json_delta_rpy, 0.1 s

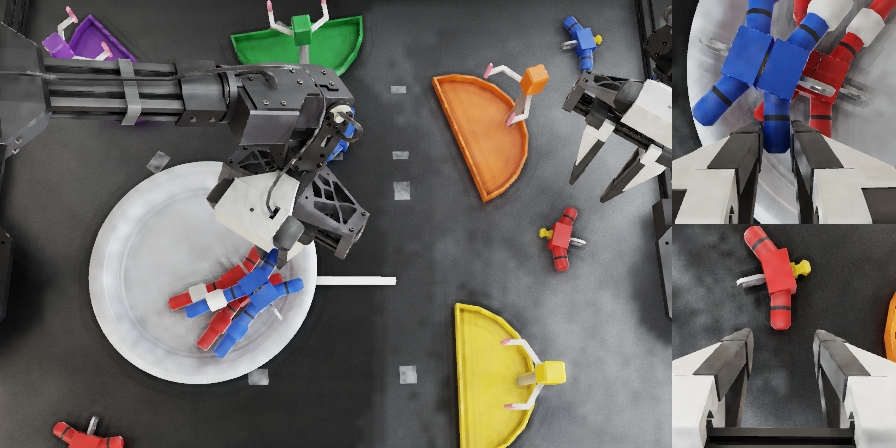R 103 -289 58, -53 35 -77, 53 85 2, 33. L 22 68 57, -47 27 -84, 51 86 -1, 14. Camera -160 2 802, 28 0 -96, 0 -100 0

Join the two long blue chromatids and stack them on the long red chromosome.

{"right": {"position": {"x": 0.3, "y": -0.9, "z": -2.4}, "rotation": {"roll": 0.0, "pitch": -0.1, "yaw": 0.4}, "grip": 0.53}, "left": {"position": {"x": 0.0, "y": 0.0, "z": -0.7}, "grip": 0.00}}
